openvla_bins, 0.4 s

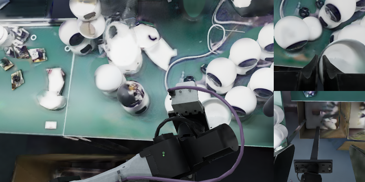R 744 -97 665, 19 -26 95, 98 2 -19, 87. L 151 55 861, 19 -61 77, 92 -15 -35, 7. Camera 1060, -18 -24 -95

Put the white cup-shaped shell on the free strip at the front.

128 128 128 128 128 128 255 137 146 165 128 128 130 0
